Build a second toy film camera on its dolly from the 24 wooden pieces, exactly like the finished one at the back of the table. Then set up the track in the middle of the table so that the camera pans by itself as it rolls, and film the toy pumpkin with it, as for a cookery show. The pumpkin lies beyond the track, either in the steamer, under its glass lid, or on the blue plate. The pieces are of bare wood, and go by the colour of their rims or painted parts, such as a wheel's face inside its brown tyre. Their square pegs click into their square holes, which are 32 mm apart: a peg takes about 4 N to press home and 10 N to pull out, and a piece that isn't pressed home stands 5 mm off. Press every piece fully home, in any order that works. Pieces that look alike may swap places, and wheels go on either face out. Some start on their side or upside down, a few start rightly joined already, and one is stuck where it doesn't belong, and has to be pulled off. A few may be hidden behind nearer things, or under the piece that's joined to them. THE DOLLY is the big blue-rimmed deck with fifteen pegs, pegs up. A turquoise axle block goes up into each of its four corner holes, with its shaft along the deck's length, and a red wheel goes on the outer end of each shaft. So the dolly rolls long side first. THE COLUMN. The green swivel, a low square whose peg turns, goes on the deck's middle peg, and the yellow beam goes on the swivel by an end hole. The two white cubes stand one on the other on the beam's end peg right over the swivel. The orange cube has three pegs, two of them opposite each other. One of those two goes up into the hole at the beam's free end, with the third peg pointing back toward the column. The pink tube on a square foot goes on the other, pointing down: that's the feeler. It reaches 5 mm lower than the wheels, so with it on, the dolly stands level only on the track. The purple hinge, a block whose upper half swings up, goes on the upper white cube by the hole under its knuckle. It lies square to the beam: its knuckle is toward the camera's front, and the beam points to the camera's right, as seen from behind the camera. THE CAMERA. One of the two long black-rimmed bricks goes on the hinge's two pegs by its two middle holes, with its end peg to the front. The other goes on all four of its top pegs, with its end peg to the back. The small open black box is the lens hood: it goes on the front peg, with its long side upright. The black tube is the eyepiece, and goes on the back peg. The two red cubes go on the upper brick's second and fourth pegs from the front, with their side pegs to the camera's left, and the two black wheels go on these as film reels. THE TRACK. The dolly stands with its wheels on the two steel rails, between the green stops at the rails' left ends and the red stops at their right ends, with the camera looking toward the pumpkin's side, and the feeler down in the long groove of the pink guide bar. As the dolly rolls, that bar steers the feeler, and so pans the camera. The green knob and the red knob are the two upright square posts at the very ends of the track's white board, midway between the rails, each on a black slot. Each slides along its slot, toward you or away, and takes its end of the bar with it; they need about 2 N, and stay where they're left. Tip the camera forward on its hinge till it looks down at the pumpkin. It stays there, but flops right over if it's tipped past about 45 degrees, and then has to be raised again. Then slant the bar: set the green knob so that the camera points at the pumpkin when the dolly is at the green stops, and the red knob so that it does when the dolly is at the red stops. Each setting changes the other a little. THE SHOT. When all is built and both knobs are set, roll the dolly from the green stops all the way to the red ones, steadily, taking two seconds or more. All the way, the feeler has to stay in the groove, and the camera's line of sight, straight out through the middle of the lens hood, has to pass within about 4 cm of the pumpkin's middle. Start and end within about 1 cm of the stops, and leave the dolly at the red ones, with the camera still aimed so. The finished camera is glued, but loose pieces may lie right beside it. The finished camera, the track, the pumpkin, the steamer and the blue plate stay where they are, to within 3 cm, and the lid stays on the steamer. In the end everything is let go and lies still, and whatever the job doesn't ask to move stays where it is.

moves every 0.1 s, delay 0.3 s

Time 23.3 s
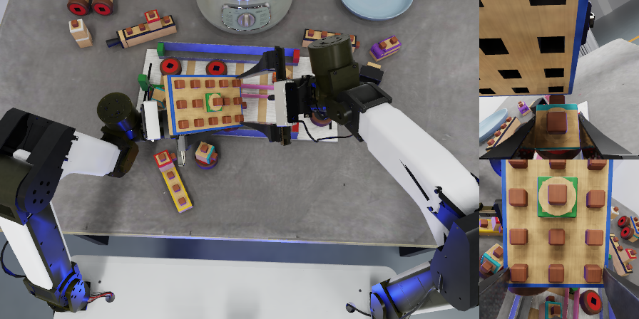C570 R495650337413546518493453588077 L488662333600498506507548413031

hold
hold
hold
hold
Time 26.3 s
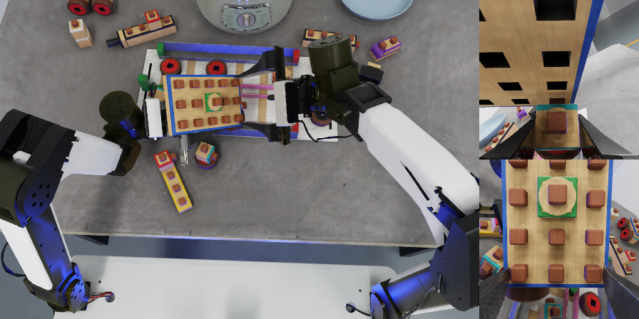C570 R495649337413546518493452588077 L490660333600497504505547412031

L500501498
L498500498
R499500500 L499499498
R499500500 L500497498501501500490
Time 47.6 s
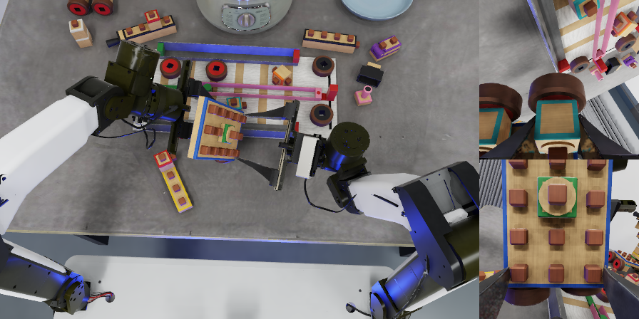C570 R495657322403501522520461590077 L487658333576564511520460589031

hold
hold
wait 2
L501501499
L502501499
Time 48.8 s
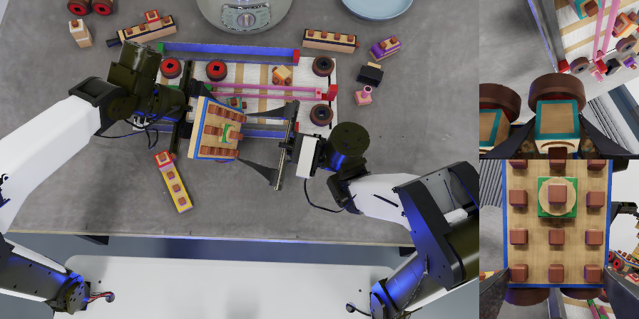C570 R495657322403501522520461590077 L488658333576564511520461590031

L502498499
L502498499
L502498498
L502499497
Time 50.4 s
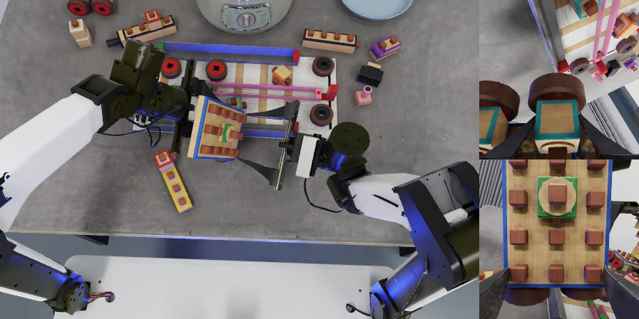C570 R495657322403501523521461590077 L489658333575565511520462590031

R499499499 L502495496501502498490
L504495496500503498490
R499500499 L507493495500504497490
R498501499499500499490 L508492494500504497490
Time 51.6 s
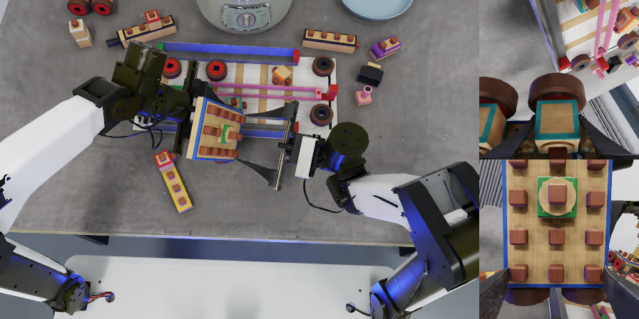C570 R495657322402501522520461590077 L490657332576564511521461590031

R496504496497498499490 L519483487500509491490
R496504496497498499490 L519483486500509491490
R496505496497498499490 L521481484500510490490
R495505496497498499490 L524480483500511489490
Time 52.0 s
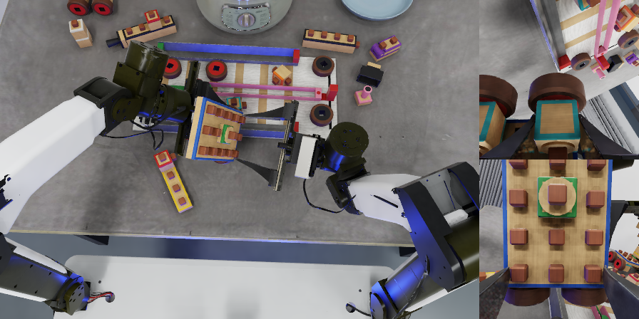C570 R495657322402501522520461590077 L491657332576564510521461590031

R495505495497497499490 L525479482500511489490
R500500500500500500490 L500500500500500500490
hold
L502498499
L502498499
L502498499500501499514
L502498499500501499514
L502498499500501499511
hold
R501498501
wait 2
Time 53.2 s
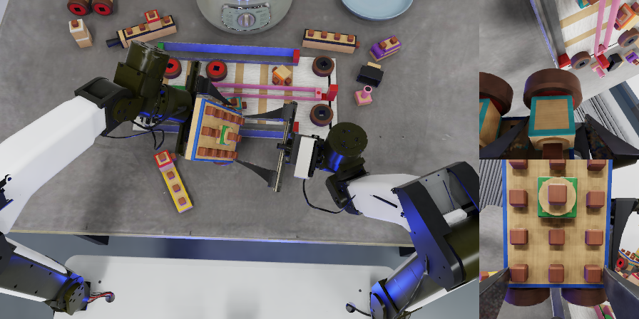C570 R494657322402502521519462590077 L491657332577563510521460589043

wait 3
L499500499
L496498499
L493497499500499501500
L488492498
L484489498
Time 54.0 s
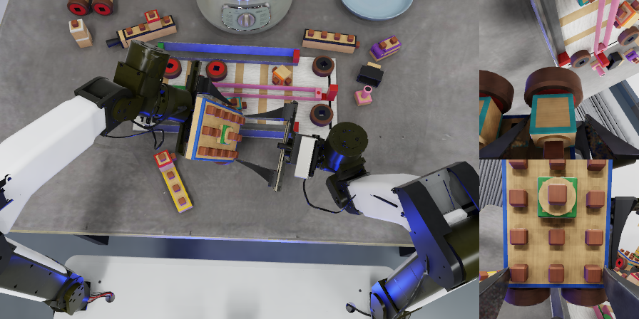C570 R495657322402501522520462590077 L491657332577563510521460589043

R501499501 L484493502498498501500
R502498502500501500490 L485498504496497501500
R508494508500504500490 L489510511493495501500
R514490514500507500490 L493520517490493501500
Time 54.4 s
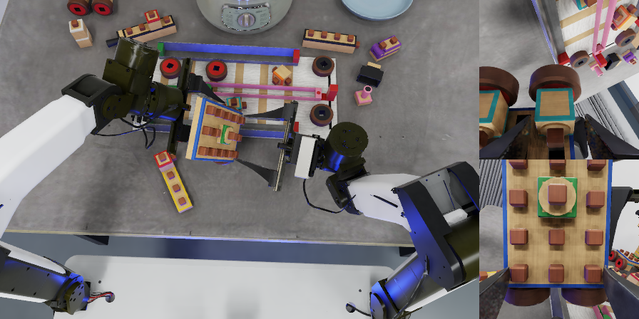C570 R495657322402501522520462590077 L487654332577563511520461590043

R519487520500510500490 L497528521488491501500
R522486522499512500490 L500528523489490501500
R520489520498511500490 L501524521491491500500
R518490519498510499490 L501525522490490501500
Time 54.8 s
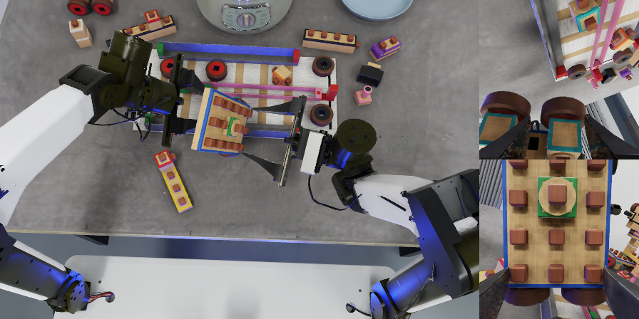C570 R499654325404500527525460588077 L484659336575566509514470594043

R517491517498509499490 L500526523490490501500
R515491516499508500490 L500525521491491501500
R509496510499505500490 L499516513494493501500
R506498507499504500490 L499512511495494501500
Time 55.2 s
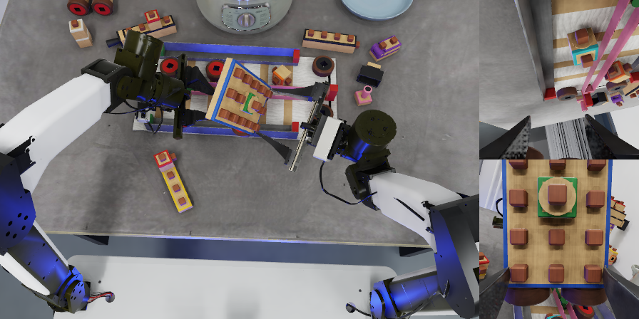C570 R507648332408501540537461584077 L485669344573568509504484599043

R505497505 L499512512495495501500
R505497506500503500490 L499514510495495501500
R503498505 L498512508496496501500
R503498504 L498509507497496501500
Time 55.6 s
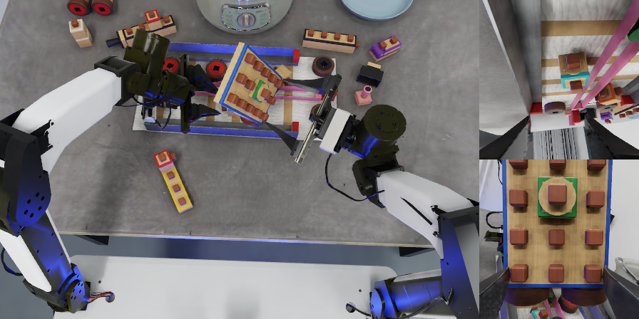C570 R510646335411501546542461582077 L486675350572569509496492600043

R502498504499502500490 L498508506497497501500
R501499502 L498508505497497501500
L498508505497497501500
L498509505497497501500
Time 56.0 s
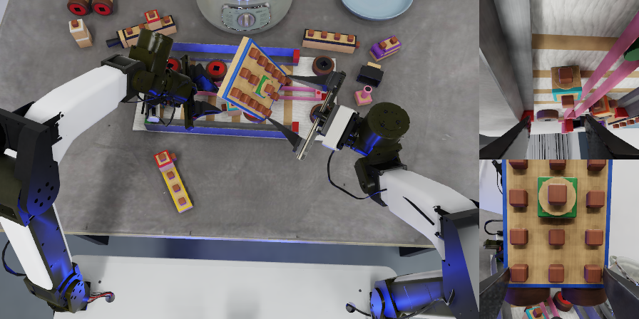C570 R512645337412501548544461581077 L486678352571570509492496600043

L498508505498497501500
L498506503
L498503502
L498503501
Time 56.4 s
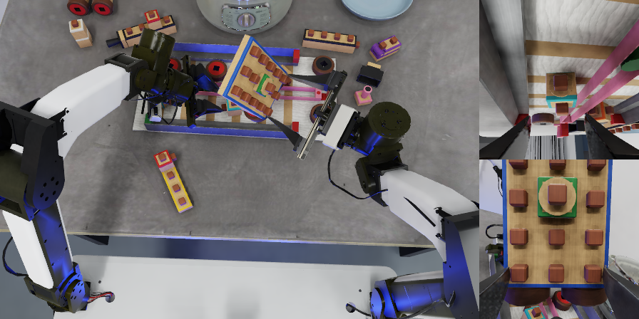C570 R512645337412501548544461581077 L487680354571570508490499599043

L498503501
L498503501
L498503501
L498504501
L497503501
L498502500
L498502500
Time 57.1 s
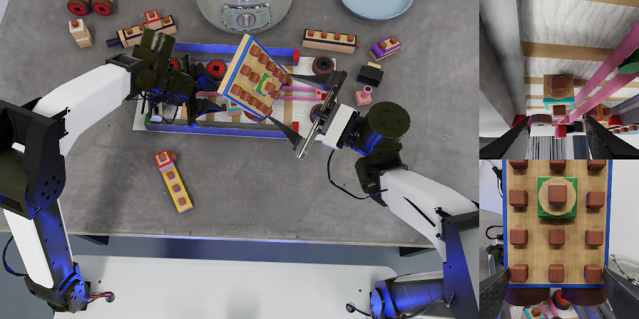C570 R512645337413501549544461581077 L487681354571570509489499599043

L499502500
L499502500
L498502500
L498502500
L499502500
L499502500
L498502500
L498502500
L498502500
L499502500
L499502500
L499502500
L499502500
L499502500
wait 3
L502503500
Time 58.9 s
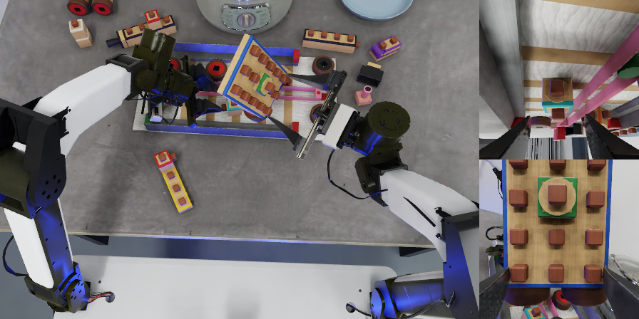C570 R512645337413501549544461581077 L486681355570571509488499599043

L504505500
L508510501
L513513502
L515515502499500500500
L514514502
L512509503
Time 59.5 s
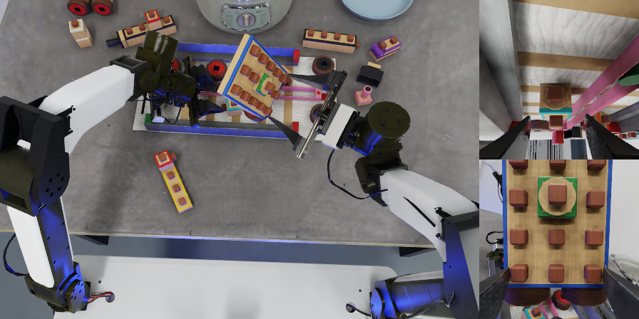C570 R512645337413501549544461581077 L488684355570571509488499599043

L511506503
L507503502
L504501501
L502500501
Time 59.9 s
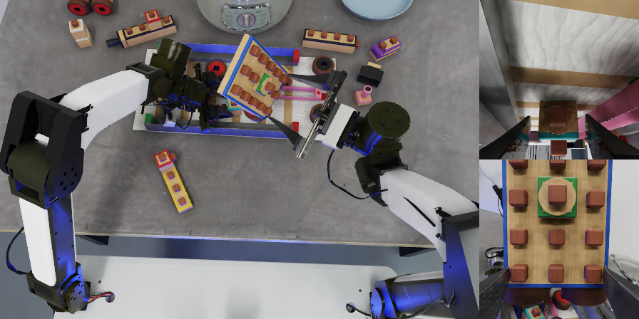C570 R512645337413501549544461581077 L492690355569572508488501599043

L502501501
L502501500501501500460
L502500500501501500460
L502501499501501500470
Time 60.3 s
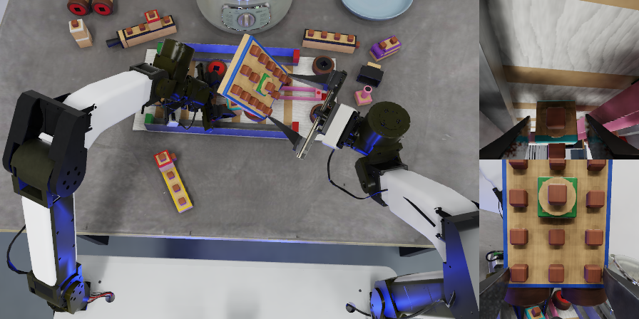C570 R512645337413501549544461581077 L493690356570571509487501599043

L501501499501501500470
L502501500501501500470
L501498499
L501495498
L500487497
L499480496
L499474496
L499473496
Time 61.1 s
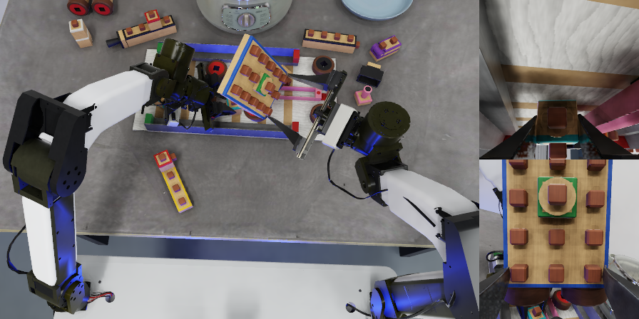C570 R512645337413501549544461581077 L493690356570571509487500599031

L500482497
L501491498
L501497498
L501497499
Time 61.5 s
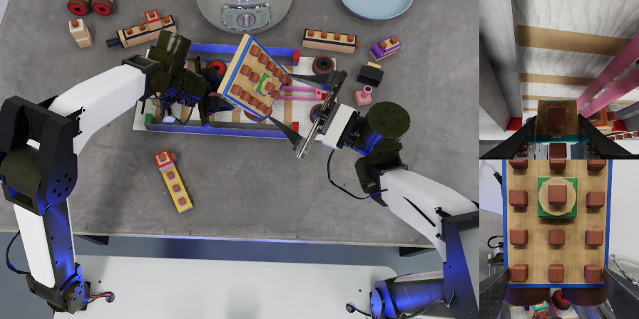C570 R512645337413501549544461581077 L493682355569571509487500599031

L501497499
L501497499
L501497499
L501497499
L501497499
L501497499
L501498499
hold
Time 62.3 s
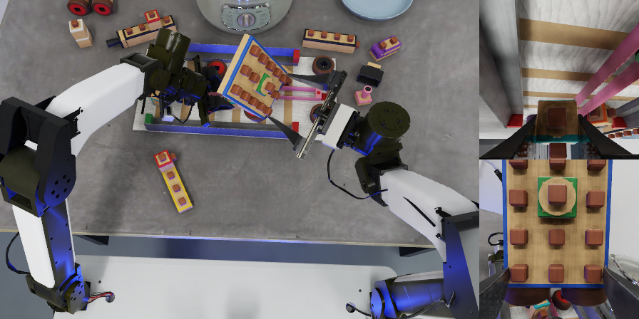C570 R512645337413501549544461581077 L492681355569571509487500599031

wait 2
L499499500501502501490
L497499501502503502490
L494499503505506504490
L490500505508508506490
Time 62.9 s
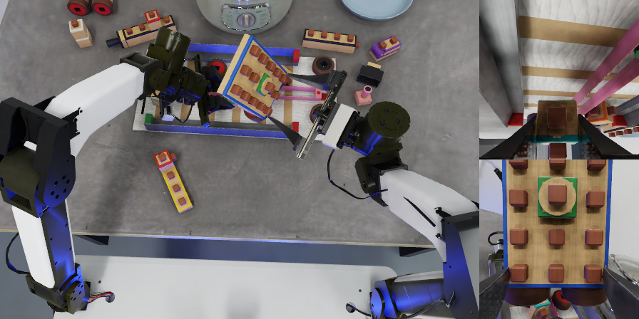C570 R512645337413501549544461581077 L493681355569571509488500599031

L487501506511511508490
L486502507512513510490
L486502507513514511490
L485502506513515511490
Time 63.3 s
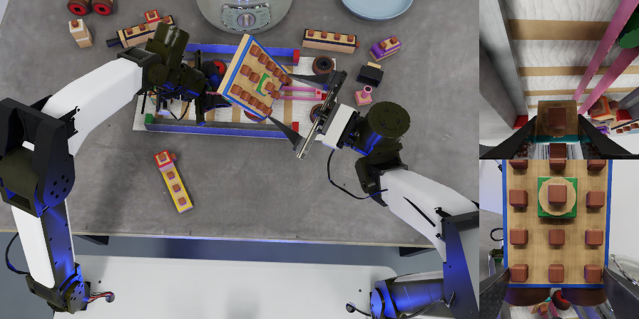C570 R512645337413501549544461581077 L491679355567574508497491600031

L485503506513515510490
L485503507513515510490
L485502507514514511490
L485501508514514511490
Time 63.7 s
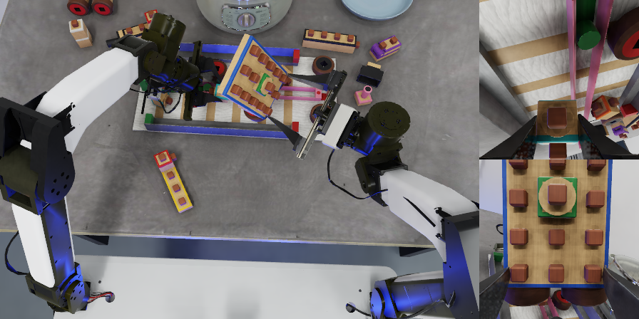C570 R512645337413501549544461581077 L486678358560579509517476595031

L485500508514515510490
L485498508514515510490
L485498508514515510490
L485496509515515510490
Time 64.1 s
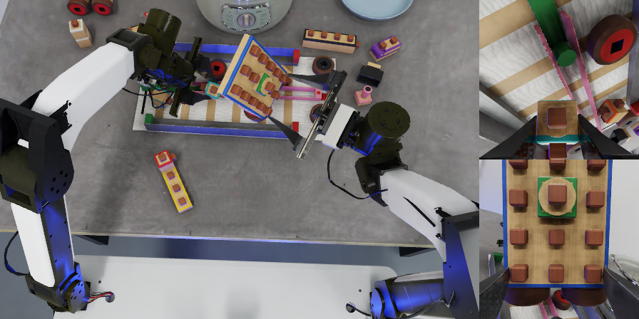C570 R512645337413501549544461581077 L482678360553584512538463585031

L485495509515515510490
L485496510515515511490
L485497509515515511490
L485497509515515510490
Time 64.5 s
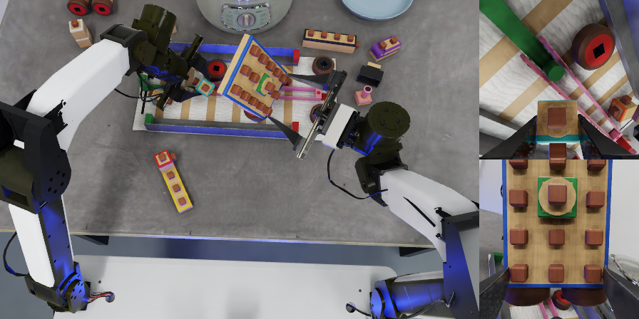C570 R512645337413501549544461581077 L477678362547586517557455569031

L485496510515515510490
L485497510515514510490
L486497510515514510490
L486496510515515510490
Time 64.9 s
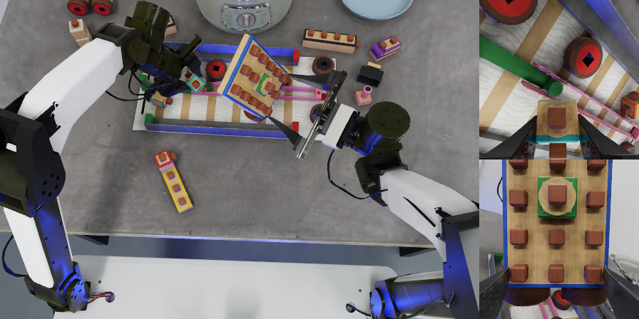C570 R512645337413501549544461581077 L472676365542588524574452547031

L486496511515515510490
L486496511515515510490
L486496510516515510490
L486495510516515510490
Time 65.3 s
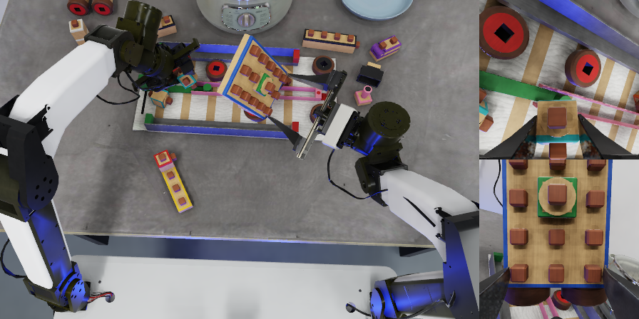C570 R512645337413501549544461581077 L467675367538587531586454524031

L486495511516515510490
L486495512516515510490
L487495511516515510490
L487494511516515510490
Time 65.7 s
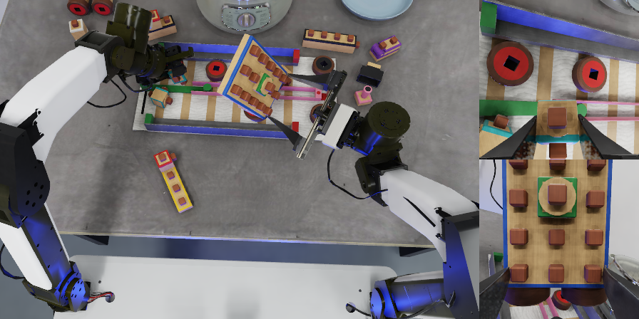C570 R512645337413501549544461581077 L463674369535585539593462499031

L487493511516515510490
L487493511516515510490
L487494511515515510490
L488494511515515509490
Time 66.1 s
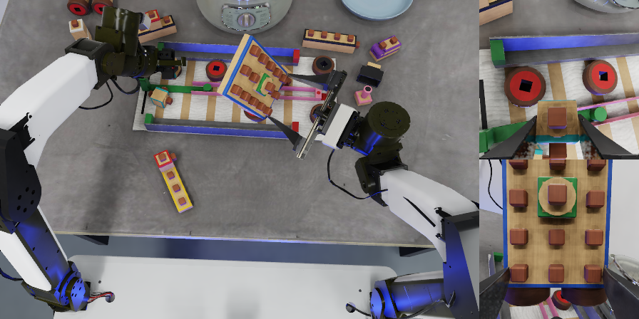C570 R512645337413501549544461581077 L458673372534581547594475475031

L490498509514513507490
L493501508512512506490
L497500506508507504490
L499501505506504502490
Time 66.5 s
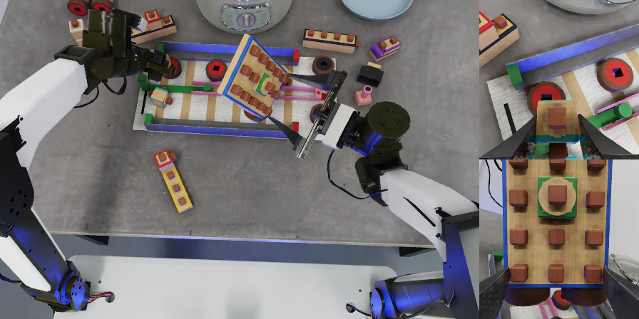C570 R512645337413501549544461581077 L453673375535576554589491455031

L499504504504503501490
L499505504503503501490
L499504504503502500490
L499507503
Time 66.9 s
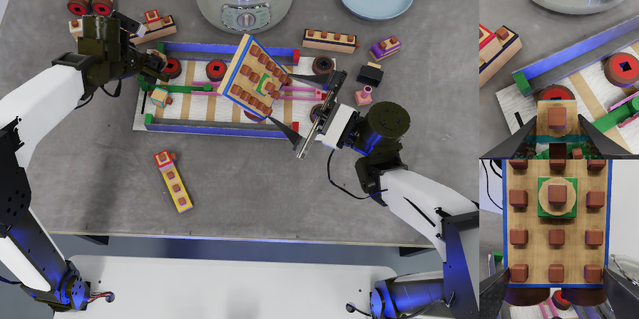C570 R512645337413501549544461581077 L451674376536574557585499447031

L500507503
L501505503
L501502503
L501501503
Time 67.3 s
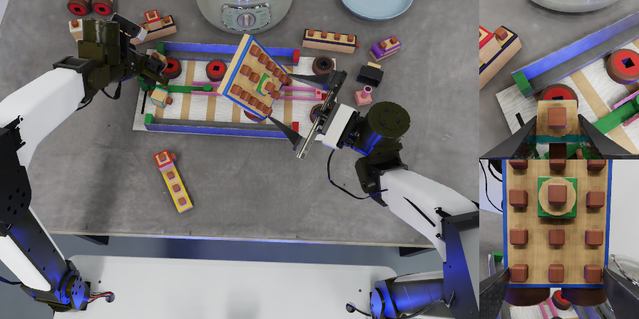C570 R512645337413501549544461581077 L451676376537573558584501446031

L500501502
L500500502
L500500502
L500500502
L501500502
L501500502
L500501502
hold
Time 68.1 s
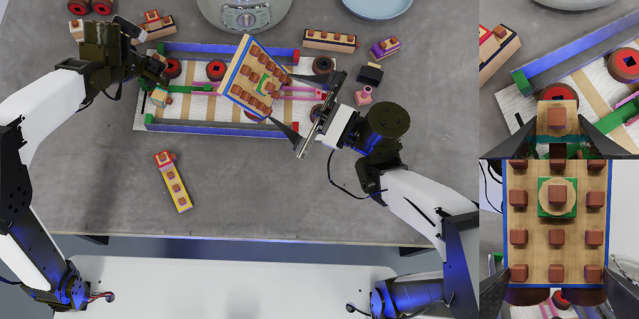C570 R512645337413501549544461581077 L451677377537573558584501446031

hold
hold
hold
hold
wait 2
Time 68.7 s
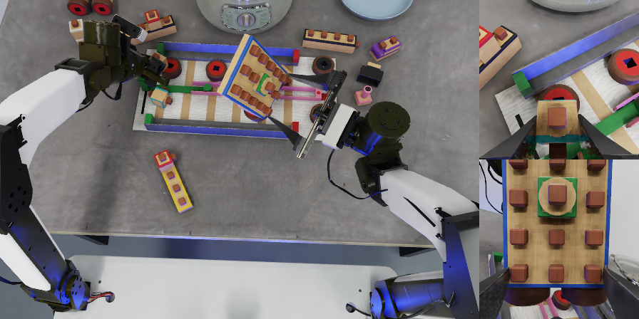C570 R512645337413501549544461581077 L451677377537572559584501446031

L502500502
L503501504
L505501509500499500490
L507499512501498500490
